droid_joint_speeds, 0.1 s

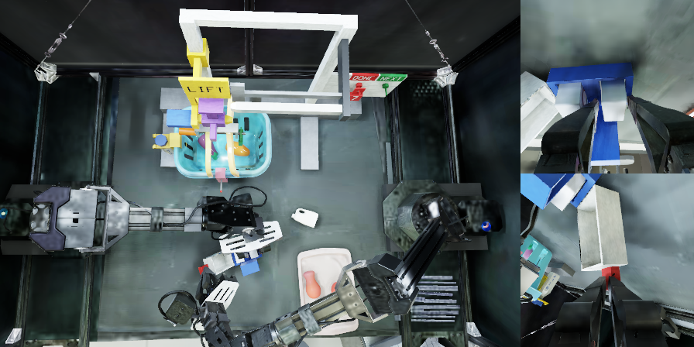R joints 27 51 -40 -46 80 64, -136 105 97, 61 37 -70, -76 53 -38, 0. L joints -1 32 -1 -25 56 -93, -87 -10 38, -37 -8 -93, 26 -96 -2, 30. Camera 1 -1 899, 14 -3 -99, 0 -100 3

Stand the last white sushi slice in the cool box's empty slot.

[0.00, 0.00, 0.00, 0.00, 0.00, 0.00, 1.00, 0.01, -0.03, 0.00, 0.01, 0.04, 0.00, 0.41]
